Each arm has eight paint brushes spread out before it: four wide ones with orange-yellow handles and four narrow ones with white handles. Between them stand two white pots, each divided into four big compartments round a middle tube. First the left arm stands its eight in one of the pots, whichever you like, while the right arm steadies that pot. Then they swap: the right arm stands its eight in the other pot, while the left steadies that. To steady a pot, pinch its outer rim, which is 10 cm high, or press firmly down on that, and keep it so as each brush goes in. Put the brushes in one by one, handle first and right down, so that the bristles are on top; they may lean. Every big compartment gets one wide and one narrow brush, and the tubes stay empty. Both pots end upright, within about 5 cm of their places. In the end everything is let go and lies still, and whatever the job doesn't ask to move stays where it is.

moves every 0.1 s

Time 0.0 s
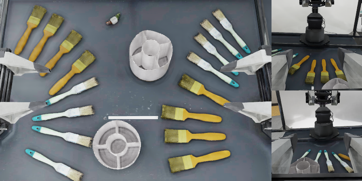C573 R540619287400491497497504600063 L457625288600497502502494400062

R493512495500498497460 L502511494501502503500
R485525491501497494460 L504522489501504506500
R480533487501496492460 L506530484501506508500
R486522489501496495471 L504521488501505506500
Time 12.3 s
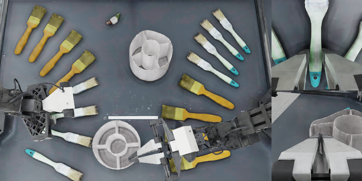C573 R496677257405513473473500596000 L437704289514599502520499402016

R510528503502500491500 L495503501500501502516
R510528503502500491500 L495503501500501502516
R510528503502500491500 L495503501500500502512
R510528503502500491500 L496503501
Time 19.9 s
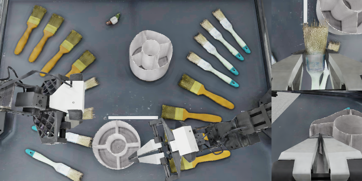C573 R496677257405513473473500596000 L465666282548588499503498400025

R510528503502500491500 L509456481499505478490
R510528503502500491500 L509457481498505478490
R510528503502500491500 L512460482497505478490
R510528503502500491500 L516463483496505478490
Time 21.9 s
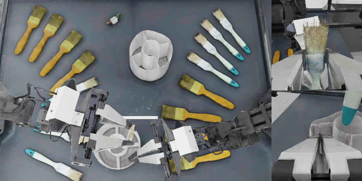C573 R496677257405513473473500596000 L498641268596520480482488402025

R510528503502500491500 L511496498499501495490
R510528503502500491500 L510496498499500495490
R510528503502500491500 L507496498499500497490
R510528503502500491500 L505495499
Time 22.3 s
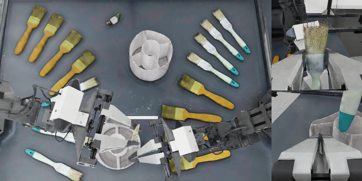C573 R496677257405513473473500596000 L500641267596516479481487403025

R510528503502500491500 L503496498
R510528503502500491500 L502497499
R510528503502500491500 L502497499
R510528503502500491500 L502497499
R510528503502500491500 L502498499
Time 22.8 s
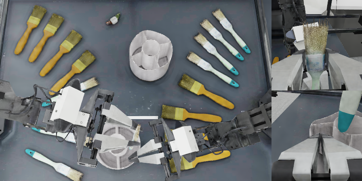C573 R496677257405513473473500596000 L501640267597516479481488403025

R510528503502500491500 L501498499
R510528503502500491500
R510528503502500491500
R510528503502500491500
R510528503502500491500
R510528503502500491500
R510528503502500491500 L500515499
R510528503502500491500 L501529500
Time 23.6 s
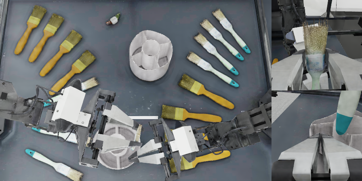C573 R496677257405513473473500596000 L502642267597514479481487403025

R510528503502500491500 L500541499
R510528503502500491500 L498546500
R510528503502500491500 L497543499
R510528503502500491500 L496538500
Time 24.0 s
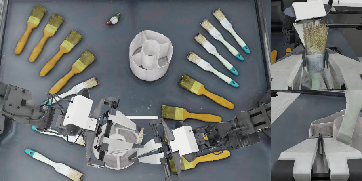C573 R496677257405513473473500596000 L503655267597514480481487403025

R510528503502500491500 L496532499
R510528503502500491500 L495521499
R510528503502500491500 L495518499
R510528503502500491500 L495517498
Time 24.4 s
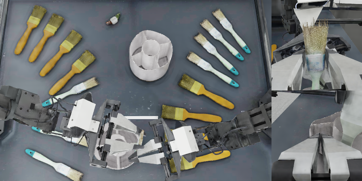C573 R496677257405513473473500596000 L503661267597514480482487403025

R510528503502500491500 L494517498
R510528503502500491500 L494516498
R510528503502500491500 L494515498
R510528503502500491500 L494514498
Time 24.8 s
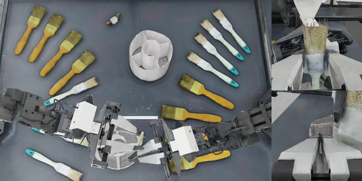C573 R496677257405513473473500596000 L503665267597514480482487403025

R510528503502500491500 L494513499
R510528503502500491500 L494514498
R510528503502500491500 L494511499
R510528503502500491500 L494508499
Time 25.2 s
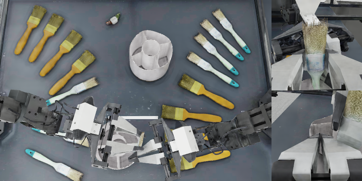C573 R496677257405513473473500596000 L503667267597513480482487403025

R510528504502500491500 L494508499
R510528504502500491500 L494507499
R510528503502500491500 L494507499
R510528502502500491500 L494507499
R510528503502500491500 L496505499
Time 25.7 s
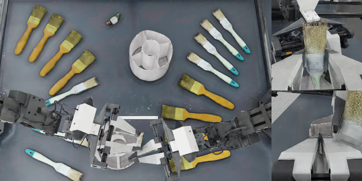C573 R496677257405513473473500596000 L502669267597514480482487403025

R510528504502500491500 L497503499
R510528504502500491500 L498501500
R510528503502500491500
R510528502502500491500
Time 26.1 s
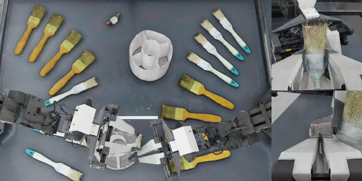C573 R496677257405513473473500596000 L502669267597515480482488403025

R510528502502500491500
R510528504502500491500
R510528504502500491500 L500499500500500499514
R510528503502500491500 L500499500500500499510
R510528502502500491500 L501499500500500499508
R510528502502500491500
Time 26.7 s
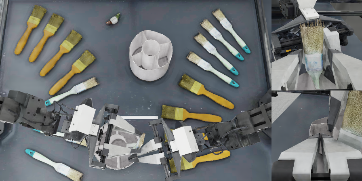C573 R496677257405513473473500596000 L502669267597515480481488403034

R510528504502500491500
R510528504502500491500
R510528503502500491500 L487498504500500502500
R510528502502500491500 L473497507500500503500
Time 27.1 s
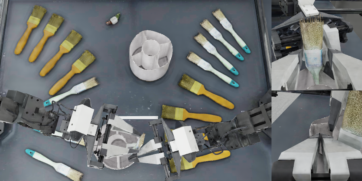C573 R496677257405513473473500596000 L501670267597516479481488403034

R510528502502500491500 L466492509500498510500
R510528504502500491500 L465490509500497516500
R510528504502500491500 L466491510500495520500
R510528503502500491500 L466494510501495521500
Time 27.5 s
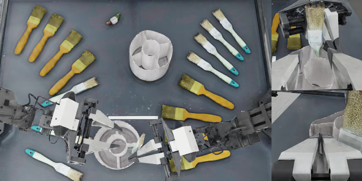C573 R496677257405513473473500596000 L487667270592535483487486402034

R510528502502500491500 L467496510501496522523
R510528502502500491500 L468498511501495522523
R510528504502500491500 L471501516501494522513
R510528504502500491500 L474503518501493521500
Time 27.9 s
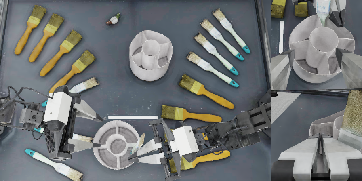C573 R496677257405513473473500596000 L475668273580559488496485401057

R510528503502500491500 L479503523501491520500
R510528502502500491500 L484503527501489519500
R510528503502500491500 L487506531501488518500
R510528504502500491500 L489507533499487518500
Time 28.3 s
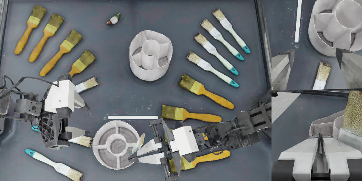C573 R496677257405513473473500596000 L468672282563577497511487401057

R510528504502500491500 L491508534498486517500
R510528503502500491500 L491511534498486518500
R510528502502500491500 L491512534497486518500
R510528503502500491500 L491512533497486518500
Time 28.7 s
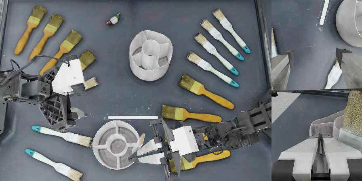C573 R496677257405513473473500596000 L463676293545589503529489405057

R510528504502500491500 L491512533496486517500
R510528504502500491500 L491512532495485517500
R510528503502500491500 L490512532495485517500
R510528502502500491500 L490512532494485517500
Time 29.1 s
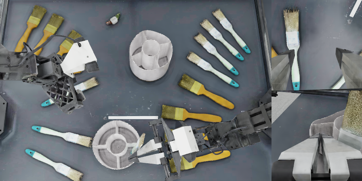C573 R496677257405513473473500596000 L459681304525597504546492412057

R510528503502500491500 L491511532493484516500
R510528504502500491500 L491511531493484516500
R510528503502500491500 L490511531493484515500
R510528503502500491500 L490511531492484515500
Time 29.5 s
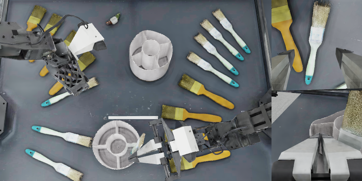C573 R496677257405513473473500596000 L455685312507600499560495420057

R510528503502500491500 L492513529492484513500
R510528503502500491500 L495513526493486511500
R510528503502500491500 L497512521495489509500
R510528503502500491500 L499507515497493506500
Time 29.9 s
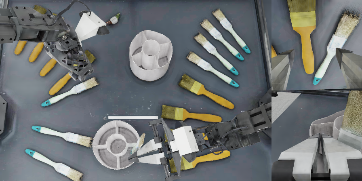C573 R496677257405513473473500596000 L452691322493599490572498431057

R510528503502500491500 L502507511498495503500
R510528503502500491500 L503507508499497501500
R510528503502500491500 L504507508
R510528503502500491500 L504506507
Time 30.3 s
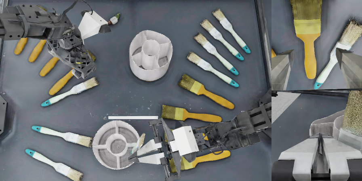C573 R496677257405513473473500596000 L453694323491599488574498432057

R510528503502500491500 L504506508500498500500
R510528503502500491500 L504505507
R510528503502500491500 L504505507
R510528503502500491500 L503503506
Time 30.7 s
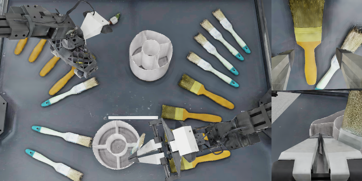C573 R496677257405513473473500596000 L454697324491599488574498433057

R510528503502500491500 L502501505
R510528503502500491500 L502499505
R510528503502500491500 L502498504
R510528503502500491500 L501498504
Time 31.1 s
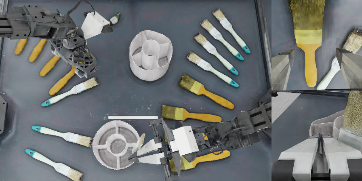C573 R496677257405513473473500596000 L454697325491599488574498433057

R510528503502500491500 L501498504
R510528503502500491500 L501498503
R510528503502500491500
R510528503502500491500
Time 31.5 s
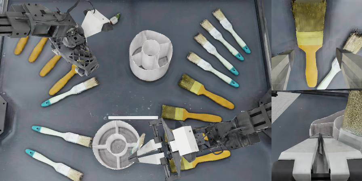C573 R496677257405513473473500596000 L454697326492599488575498433057

R510528503502500491500
R510528503502500491500
R510528503502500491500 L500508505
R510528503502500491500 L500517510
R510528503502500491500 L502518511
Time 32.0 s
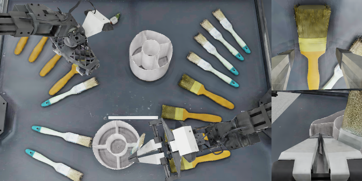C573 R496677257405513473473500596000 L454700328491599488575498434057

R510528503502500491500 L503516509
R510528503502500491500 L504511505
R510528503502500491500 L503508503
R510528503502500491500 L502504502501501501460
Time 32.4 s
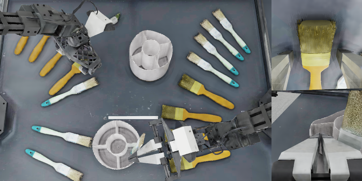C573 R496677257405513473473500596000 L455704329491599488575498434050

R510528503502500491500 L501502501500501501460
R510528504502500491500 L501500500500501500460
R510528503502500491500 L500501499500500500463
R510528503502500491500 L500500499500500500463
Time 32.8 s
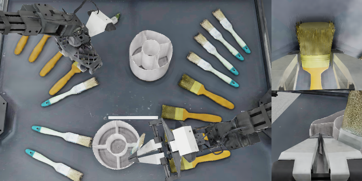C573 R496677257405513473473500596000 L455704330491599488575499434037

R510528503502500491500 L499500499500500500463
R510528503502500491500 L501480496505504496490
R510528503502500491500 L503460492510508492490
R510528503502500491500 L506452485513513488490
R510528503502500491500 L508457478514515487490
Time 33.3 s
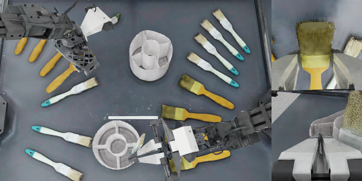C573 R496677257405513473473500596000 L457693327499600499568500427037

R510528503502500491500 L507464474514515487490
R510528503502500491500 L508467474513515487490
R510528504502500491500 L508468473512515486490
R510528503502500491500 L508468473512515485490
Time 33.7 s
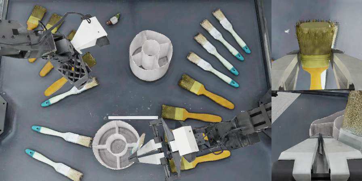C573 R496677257405513473473500596000 L460682318516598513554502416037

R510528503502500491500 L508468473511515484490
R510528503502500491500 L508467473510515484490
R510528503502500491500 L509467472509514483490
R510528503502500491500 L509467471508514483490
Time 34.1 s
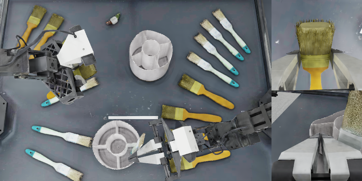C573 R496677257405513473473500596000 L463670309538590520539504408037

R510528503502500491500 L509468470507514482490
R510528503502500491500 L509467470507514481490
R510528503502500491500 L510466470506513481490
R510528503502500491500 L510466469505514481490
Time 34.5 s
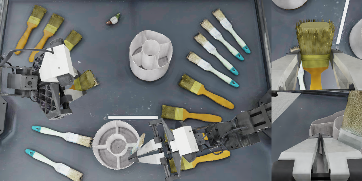C573 R496677257405513473473500596000 L467658299560577519525504403037

R510528503502500491500 L511467469503514481490
R510528503502500491500 L513468470502513480490
R510528503502500491500 L518473471500512480490
R510528503502500491500 L522476473498512480490
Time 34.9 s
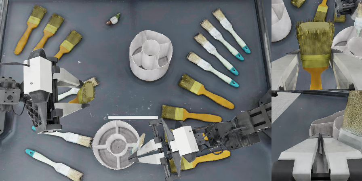C573 R496677257405513473473500596000 L472646289580560510512501401037

R510528503502500491500 L528481476497512480490
R510528504502500491500 L532485478495512480490
R510528503502500491500 L533494483495512483490
R510528503502500491500 L530499489496511486490
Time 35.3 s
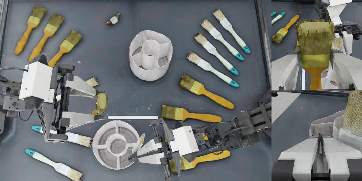C573 R496677257405513473473500596000 L482640282591541496498495400037

R510528503502500491500 L525502493496508489490
R510528503502500491500 L516502495498505493490
R510528503502500491500 L513501496498505494490
R510528503502500491500 L513501497498505495490
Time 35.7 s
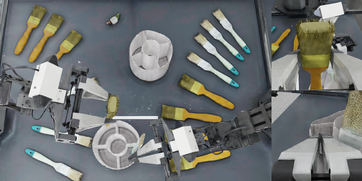C573 R496677257405513473473500596000 L489641280594530487489492401037

R510528503502500491500 L513501498499505495490
R510528503502500491500 L513499498499504495490
R510528503502500491500 L512497497499504495490
R510528503502500491500 L512498498499504495490
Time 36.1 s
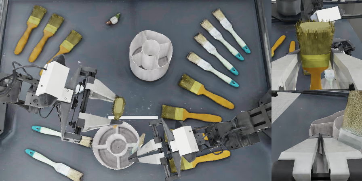C573 R496677257405513473473500596000 L492641279595526482484491402037

R510528503502500491500 L512497498499504495490
R510528503502500491500 L510497498499503495490
R510528503502500491500 L507496499499502497490
R510528503502500491500 L505496500
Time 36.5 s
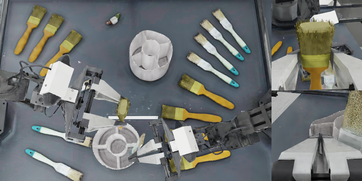C573 R496677257405513473473500596000 L494641279595522479481492402037

R510528503502500491500 L504497501
R510528503502500491500 L503497500
R510528503502500491500 L503497500
R510528504502500491500 L503497500
R510528503502500491500 L502498501
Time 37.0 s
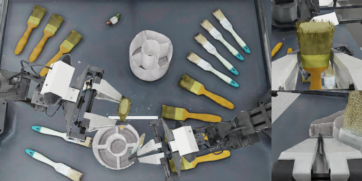C573 R496677257405513473473500596000 L495641279595522479480492402037

R510528503502500491500 L501499501
R510528503502500491500
R510528503502500491500
R510528503502500491500
R510528503502500491500 L501514498
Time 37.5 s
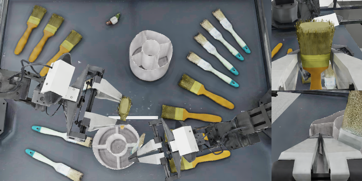C573 R496677257405513473473500596000 L495641279596521479480491402037

R510528503502500491500 L501530497500501500490
R510528503502500491500 L500542496
R510528503502500491500 L499546495
R510528503502500491500 L499543495500500502490
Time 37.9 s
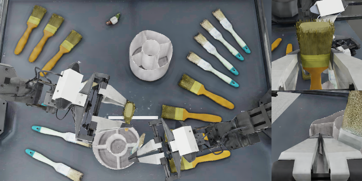C573 R496677257405513473473500596000 L497653279596520479480492402037

R510528503502500491500 L499538494500500503490
R510528503502500491500 L499533495501500504490
R510528503502500491500 L498522497
R510528503502500491500 L497518497
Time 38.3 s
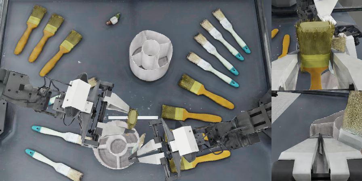C573 R496677257405513473473500596000 L498661278595522479480491402037

R510528503502500491500 L498516496501500502490
R510528503502500491500 L498517497501500503490
R510528503502500491500 L498515497
R510528503502500491500 L498512497
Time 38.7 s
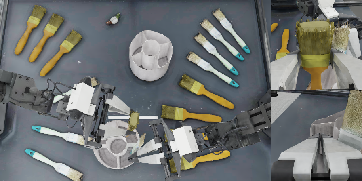C573 R496677257405513473473500596000 L499666277595524480481491402037

R510528503502500491500 L498511497501501502490
R510528503502500491500 L498510497
R510528503502500491500 L499510497
R510528503502500491500 L499506497
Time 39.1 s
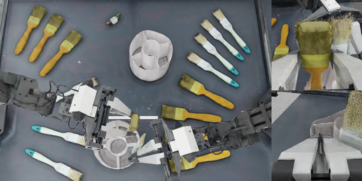C573 R496677257405513473473500596000 L499670277594526480481490402037

R510528503502500491500 L499502498
R510528503502500491500 L499500498
R510528503502500491500 L498500498
R510528503502500491500 L498500498
R510528503502500491500 L498500498
R510528503502500491500
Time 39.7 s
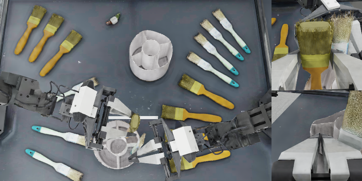C573 R496677257405513473473500596000 L499670277594526479481491402037

R510528503502500491500 L498500499
R510528503502500491500
R510528503502500491500
R510528503502500491500
R510528503502500491500
R510528503502500491500
R510529503502500491500 L499500499500500501514
R510528503502500491500 L499500499500500501510
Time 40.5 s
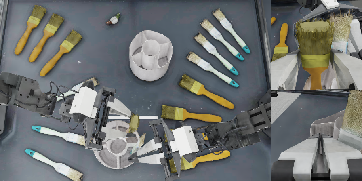C573 R496677257405513473473500596000 L499670277594527479481491402041

R510529503502500491500 L500499500500500500508
R510528503502500491500
R510529503502500491500
R510528503502500491500
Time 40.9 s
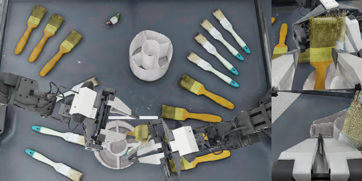C573 R496677257405513473473500596000 L499670276594527479481491402046

R510529503502500491500 L487497504500499501500
R510528503502500491500 L473495507500498503500
R510529503502500491500 L465494509501495510500
R510528503502500491500 L464496511502492516500
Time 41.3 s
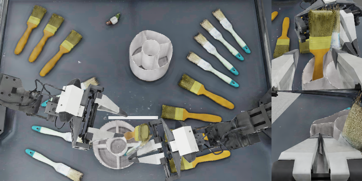C573 R496677257405513473473500596000 L490667278593533482484492402046

R510528503502500491500 L465497513503490520500
R510529503502500491500 L465500512503490521500
R510529503502500491500 L467504515503490522511
R510528503502500491500 L469508519504490522511
